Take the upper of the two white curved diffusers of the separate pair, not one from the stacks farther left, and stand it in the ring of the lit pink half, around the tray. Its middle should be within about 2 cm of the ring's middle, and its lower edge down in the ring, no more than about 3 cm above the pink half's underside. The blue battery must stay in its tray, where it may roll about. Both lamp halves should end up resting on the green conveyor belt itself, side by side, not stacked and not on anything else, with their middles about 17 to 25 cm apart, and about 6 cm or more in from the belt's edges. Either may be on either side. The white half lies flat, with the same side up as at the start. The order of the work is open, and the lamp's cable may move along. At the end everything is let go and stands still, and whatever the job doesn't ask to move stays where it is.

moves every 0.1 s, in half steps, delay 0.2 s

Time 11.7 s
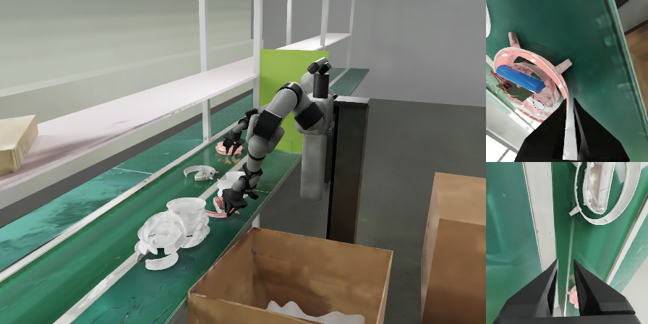C520 R483685784472595511411470533026e579602771 L485701644467592521552537423008e520590581

L502478500504500487500
L502466500505500481500
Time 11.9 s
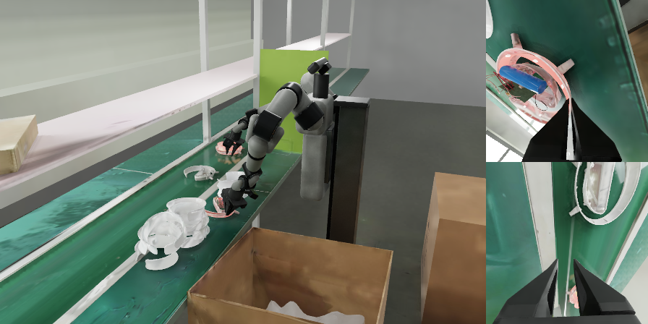C520 R483685784472595511411470533026e579602771 L484701645467592522552537423002e520590581

L496458497505498481500
L489456504506500487500
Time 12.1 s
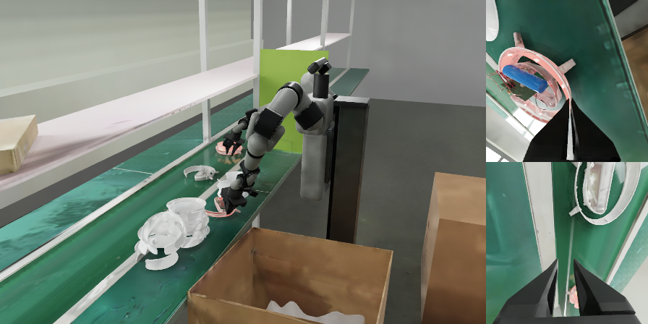C520 R483685784472595511411470533026e579602771 L486700645474594523555534424001e521588580

L492464501504500489504
L498480500503500492500
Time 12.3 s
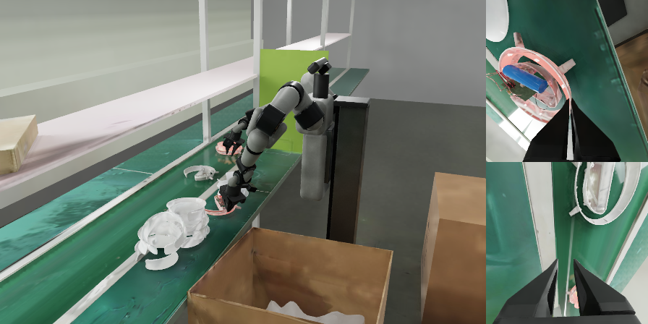C520 R483685784472595511411470533026e579602771 L485695645481595525558532425001e523584579

L494488501
L494494501
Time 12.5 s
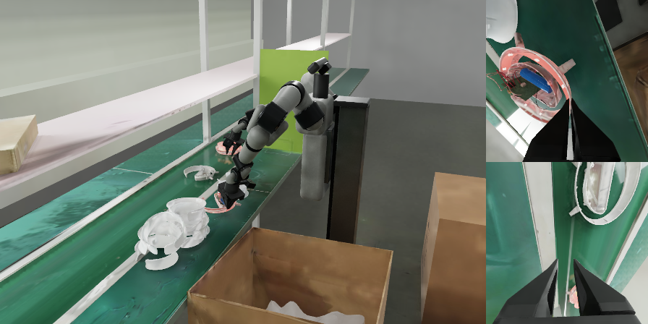C520 R483685784472595511411470533026e579602771 L486694645484595526559530425001e524583579

L494496501
L494494501
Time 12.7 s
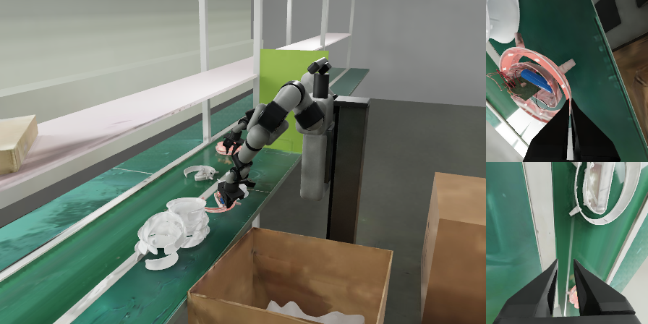C520 R483685784472595511411470533026e579602771 L486693645485595526559530425001e524582579

L495494503
L496496499
L496498499
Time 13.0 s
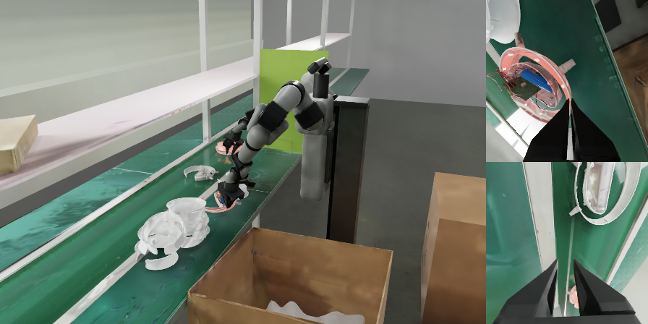C520 R483685784472595511411470533026e579602771 L486693645485595527559530425001e524582579

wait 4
L480496509500496500500
L462492518500492500500
L431488537500484502500
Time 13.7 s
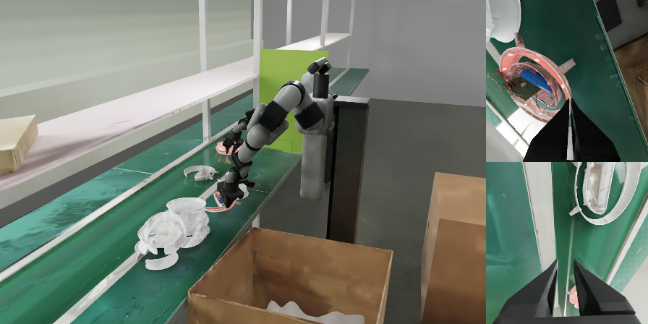C520 R483685784472595511411470533026e579602771 L485693645485595527559531425001e524582579

L416490551500478502500
L411492580502474502500
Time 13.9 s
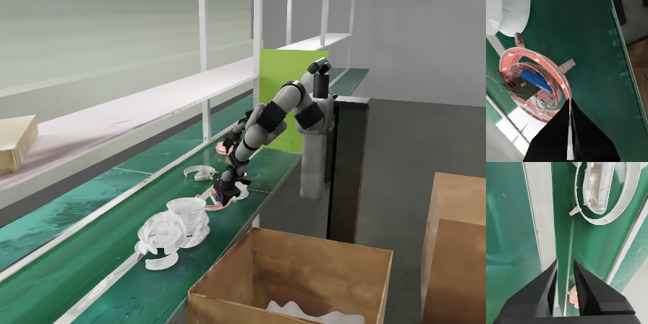C520 R483685784472595511411470533026e579602771 L479691647483595526562531428001e522583580

L420498600502472498500
L435506617503470496500
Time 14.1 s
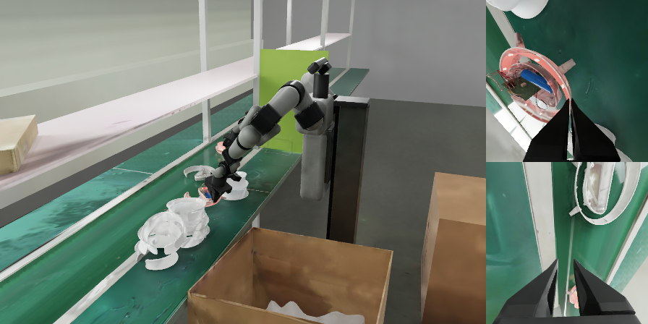C520 R483685784472595511411470533026e579602771 L469689652478595524568533434001e517586583

L440508624502470498500
L445510629502470498500
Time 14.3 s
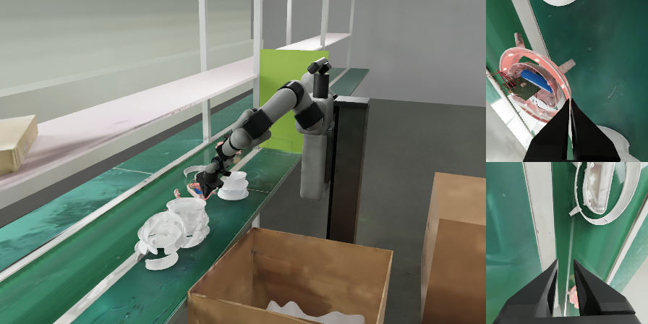C520 R483685784472595511411470533026e579602771 L460688662475594522575533443001e511592589

L445510631502470498500
L457514635502472498500
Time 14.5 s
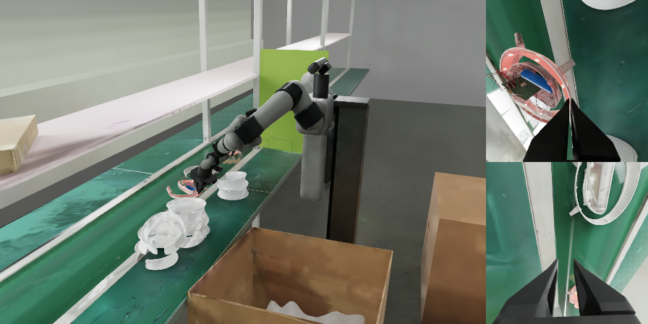C520 R483685784472595511411470533026e579602771 L452689672472594519581534452001e504599597

L468518641502472498500
L491528634502476498500
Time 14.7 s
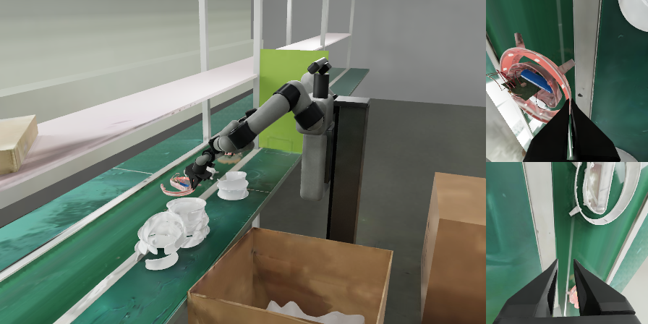C520 R483685784472595511411470533026e579602771 L444689687469594515587535465001e499608611

L507532625502480498500
L515544590502488498500
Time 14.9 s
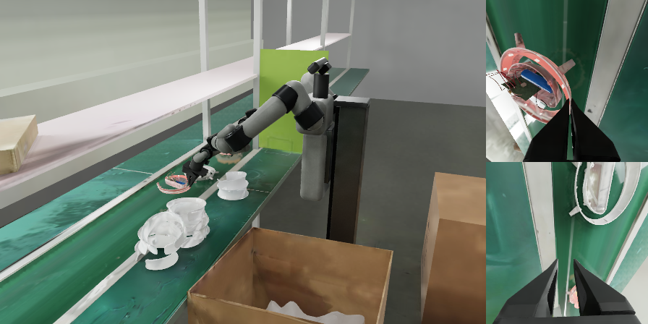C520 R483685784472595511411470533026e579602771 L440692699467594512590535474001e497614624

L512548559502494498500
L506542525
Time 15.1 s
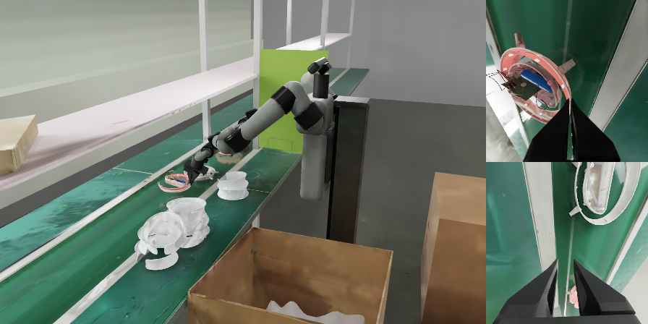C520 R483685784472595511411470533026e579602771 L441694707468594512591534478001e497617632

L499534506
L499524504
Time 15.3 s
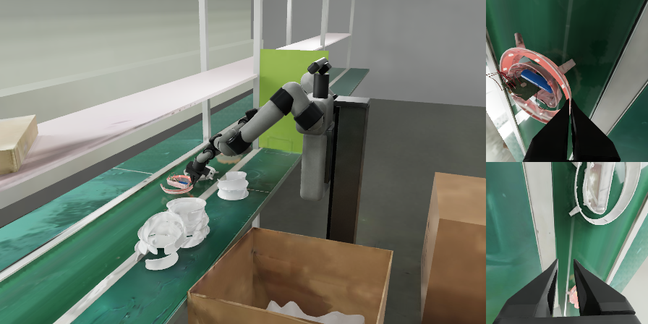C520 R483685784472595511411470533026e579602771 L442699711468594512592533480001e498621638

L501516508
L503508509500502502524
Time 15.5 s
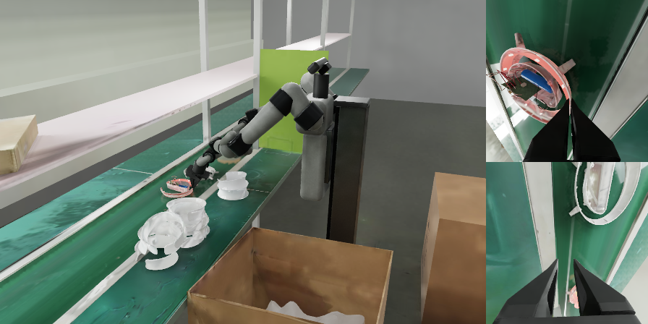C520 R483685784472595511411470533026e579602771 L442702710469594511592533480001e498622639

L503506507500502502524
L503504505500500502517
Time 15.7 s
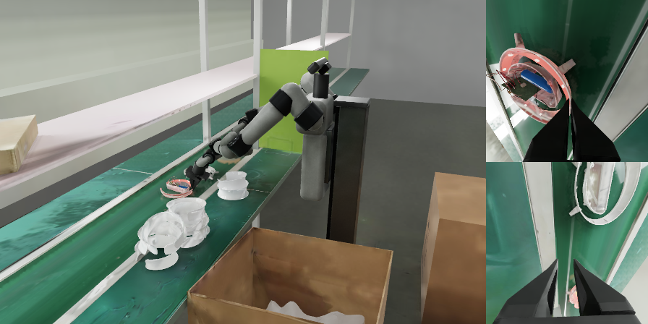C520 R483685784472595511411470533026e579602771 L442703711468594511592534480005e499623639

L504506503
L504506503
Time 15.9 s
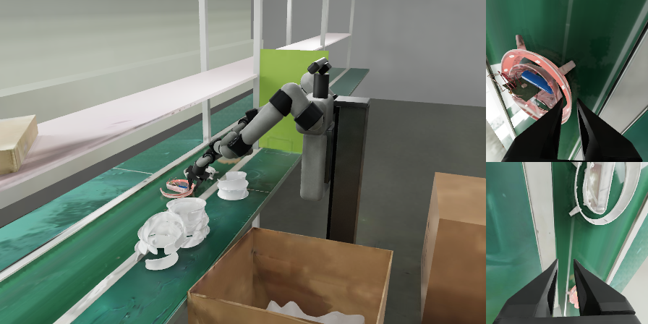C520 R483685784472595511411470533026e579602771 L442703711468594511592534480023e499623640

L502506500
hold
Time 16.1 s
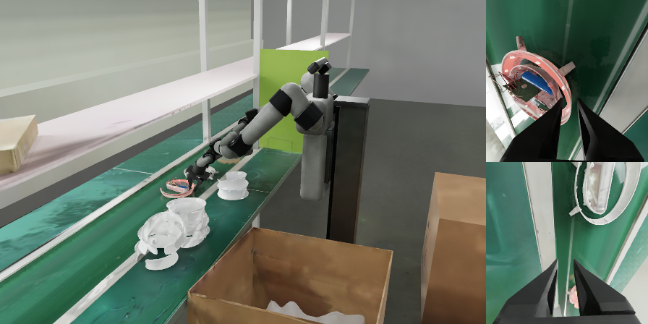C520 R483685784472595511411470533026e579602771 L442703712467594512592534480024e499623640

hold
hold
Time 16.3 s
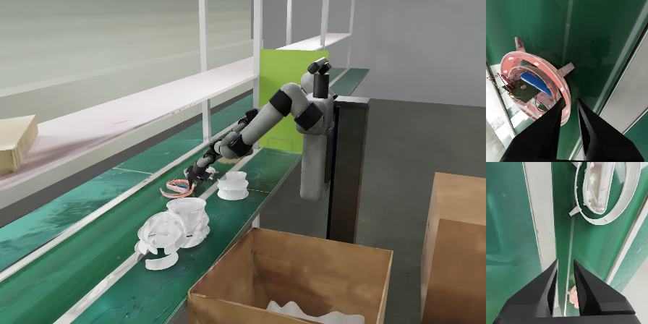C520 R483685784472595511411470533026e579602771 L442703712467594511592534480024e499624640

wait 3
L506486499
L511470496
L519450495
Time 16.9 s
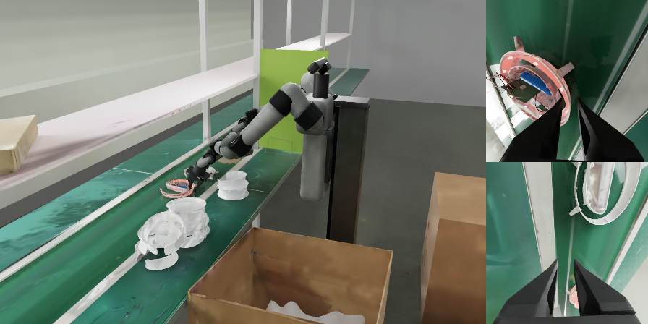C520 R483685784472595511411470533026e579602771 L442703711467594511592535481024e499623640

L521442485498502498500
L534434465497508493500
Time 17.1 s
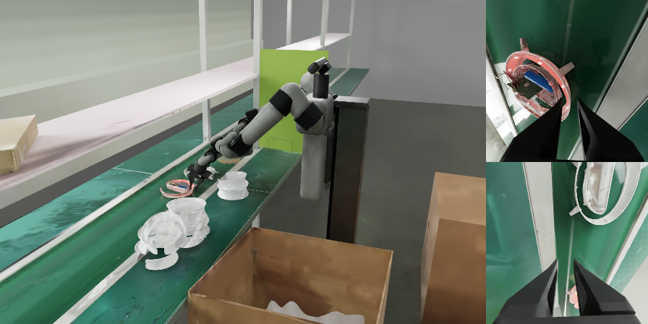C520 R483685784472595511411470533026e579602771 L443700712466593512592535481024e498622638

L545426451494510489500
L558420433490514486500
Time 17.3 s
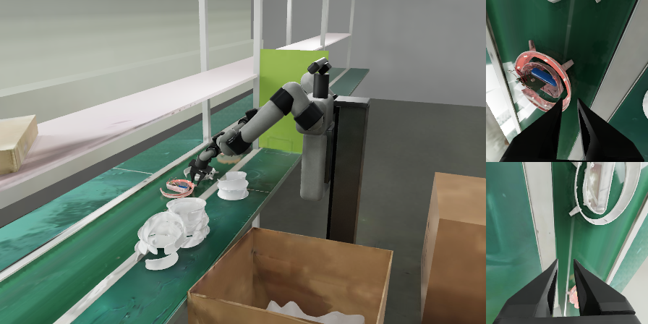C520 R483685784472595511411470533026e579602771 L446693711467594512591535480024e497619635

L565414428490516486500
L591434441489522482500
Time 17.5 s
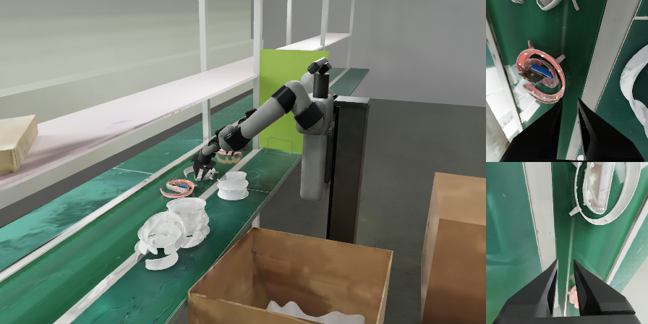C520 R483685784472595511411470533026e579602771 L451686707471595512592531475024e496613628

L610458452486524477500
L631484472486526473500
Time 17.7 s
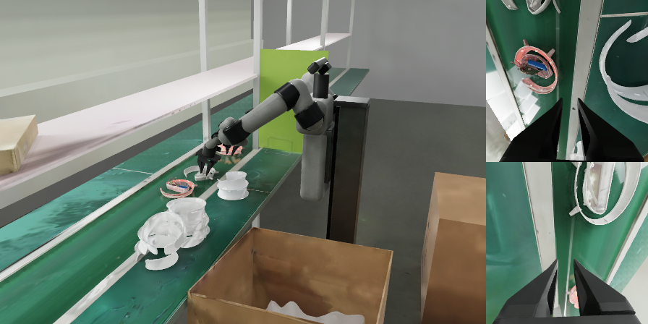C520 R483685784472595511411470533026e579602771 L459678701477597511591526468024e496605621

L635496485486526475500
L621500490488522478500
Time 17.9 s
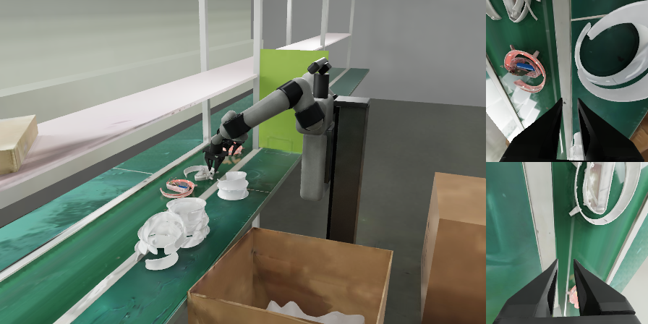C520 R483685784472595511411470533026e579602771 L470674698485599508590517459024e496599617

L611500491489520480500
L580496495493516485500
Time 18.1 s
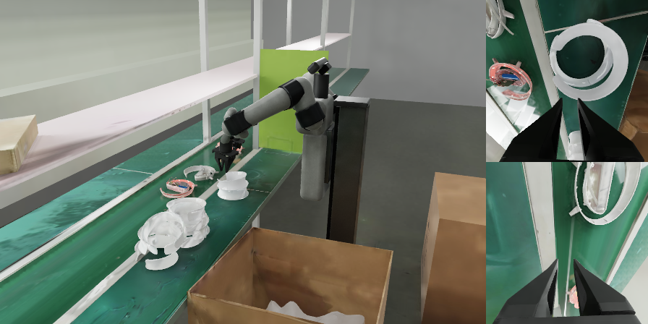C520 R483685784472595511411470533026e579602771 L483674696493600505587508451024e497597617

L562498496494512487500
L531498497495506493500
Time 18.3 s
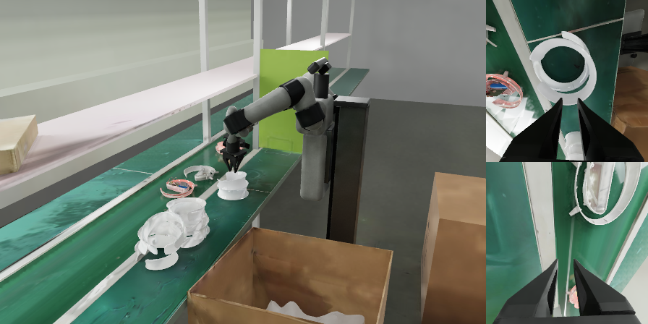C520 R483685784472595511411470533026e579602771 L492674696499600503584502446024e497596617

L519502495497504495500
L513502494
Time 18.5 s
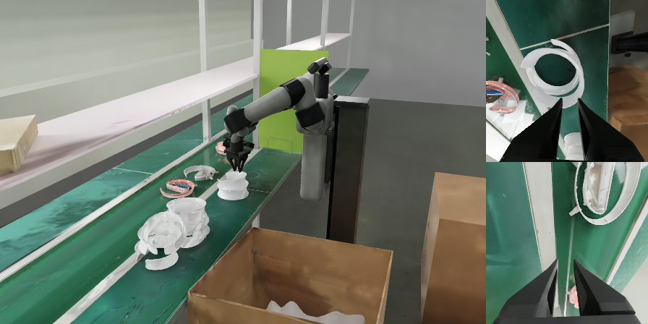C520 R483685784472595511411470533026e579602771 L495674696501600502583500444024e497595618

L511500494
L511500494
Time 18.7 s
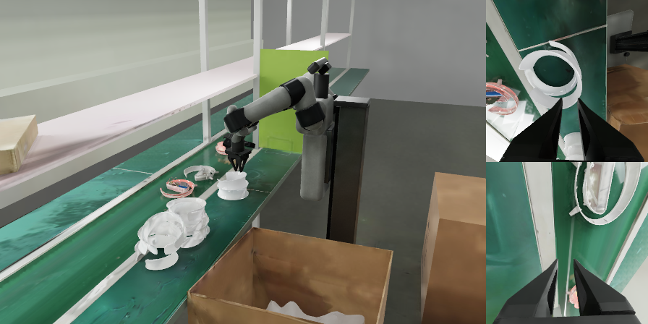C520 R483685784472595511411470533026e579602771 L496674696502600501582499443024e497595618

L511502496
L509502495
L505500497
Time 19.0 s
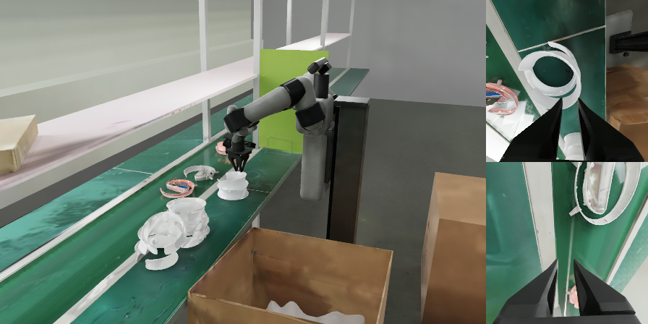C520 R483685784472595511411470533026e579602771 L497674696502600501582499443024e497595618

hold
hold
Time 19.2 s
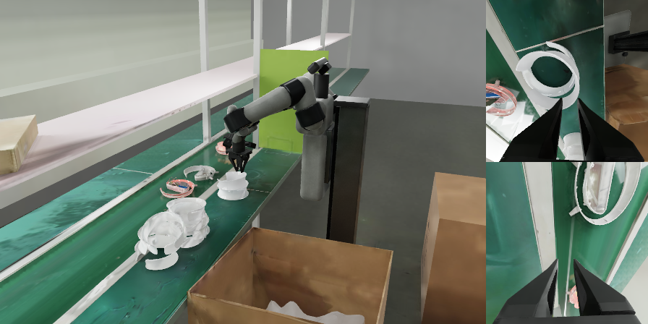C520 R483685784472595511411470533026e579602771 L497674696503600501582498443024e497595618

hold
hold
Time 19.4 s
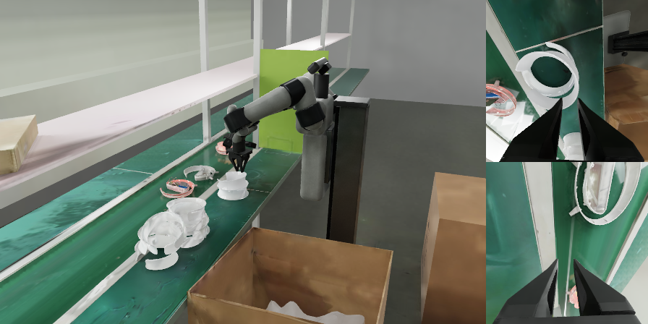C520 R483685784472595511411470533026e579602771 L497674696503600500582498443024e497595618

L514516500498492498500
L528530501497484495500
L528542505499490496500
L513544506
